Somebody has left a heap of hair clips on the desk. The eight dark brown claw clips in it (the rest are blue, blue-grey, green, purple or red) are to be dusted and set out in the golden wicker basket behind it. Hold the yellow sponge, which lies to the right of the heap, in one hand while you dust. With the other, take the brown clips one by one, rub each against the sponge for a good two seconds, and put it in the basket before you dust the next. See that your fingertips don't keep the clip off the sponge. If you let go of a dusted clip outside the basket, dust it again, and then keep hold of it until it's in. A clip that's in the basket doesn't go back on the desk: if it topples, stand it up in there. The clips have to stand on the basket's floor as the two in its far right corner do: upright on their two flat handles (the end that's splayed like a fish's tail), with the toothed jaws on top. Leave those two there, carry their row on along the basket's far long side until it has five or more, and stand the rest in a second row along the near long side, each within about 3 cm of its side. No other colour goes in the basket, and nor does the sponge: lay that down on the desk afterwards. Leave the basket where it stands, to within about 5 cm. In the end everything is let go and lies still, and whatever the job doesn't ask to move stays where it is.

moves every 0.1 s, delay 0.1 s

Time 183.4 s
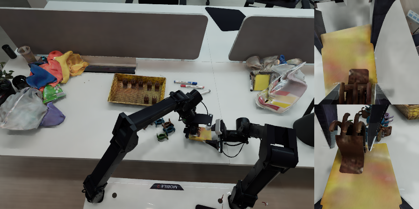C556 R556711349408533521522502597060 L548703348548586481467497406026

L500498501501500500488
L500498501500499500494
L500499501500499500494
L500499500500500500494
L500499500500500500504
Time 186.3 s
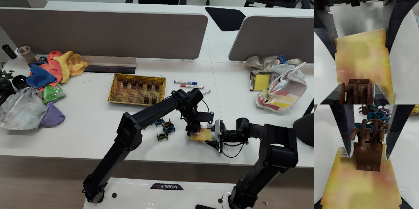C556 R556712349408535520522502598060 L550705351549585481468497405025

R500495501 L498502481
R500495501 L507501488
R500495501 L511502496
R500496502 L509503510
R500497501 L504504518
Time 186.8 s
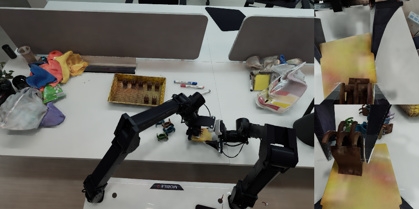C556 R556712349408534520522502597060 L552705347549585482467498406025

R499497501 L496505517
R499497500 L488505514
R499497500 L485505502
R499497500 L485505491
R500496501 L491503484
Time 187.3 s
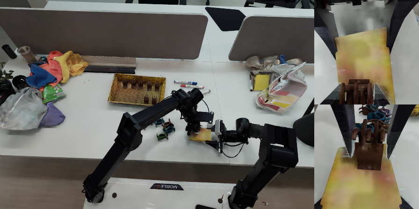C556 R556712349408535520522502598060 L549705351549585481468497405025

R500496502 L498502481
R500495502 L505502490
R500495502 L509502500
R500496502 L505503508
R500497501 L499504509
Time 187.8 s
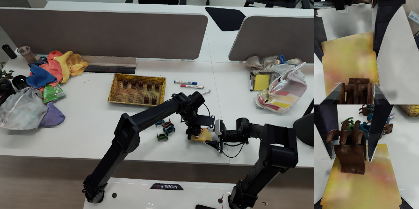C556 R556712349408534520522502598060 L551705348549585482467498405025

R500497501 L497504507
R499497500 L497504504
R499497500 L497504502
R499497500 L497504502
R500497500 L497504501
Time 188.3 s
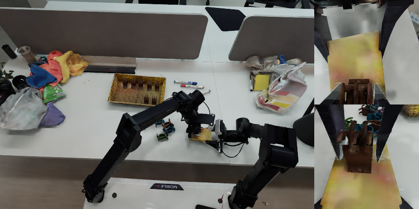C556 R556712349408534520522502597060 L551705349549585481468497405025

R500497500 L497504501
R499497500 L498504502
R499497501 L497504502
R499497501 L497504502
R499497500 L497504501
R500497500 L498504501
R500497500 L498504501
R500497500 L498504501
R499497501 L491487506500496503500
R499497501 L484471511500491505500
L466468522499480508500
L452474531497471511500
L442485539497464512500
L441492540498463511500
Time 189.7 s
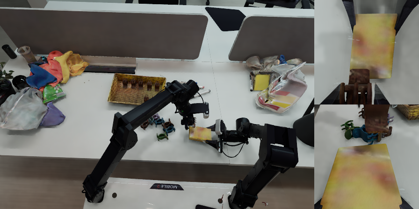C556 R556711349408532520522502597060 L537694361541591494499494400025

L441498539500462508500
L443499539501462507500
L443497542504461505500
L443497542505461504500
L443498542506461502500
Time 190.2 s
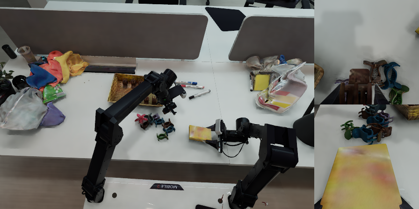C556 R556711349408532521522502597060 L510694380526595517555499417025

L443497542507461500500
L443497542508461498500
L443497542509460497500
L445501541510462495500
L447505539510463494500
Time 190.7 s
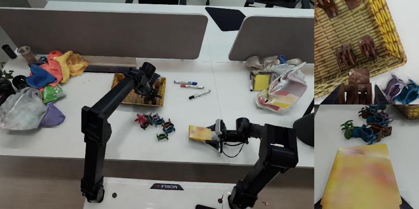C556 R556711349408533520522502597060 L485695398512592538593504462025

L461505530509473495500
L473503521507481496500
L489499511505490498500
L495496506504495499500
L497496503503498500500
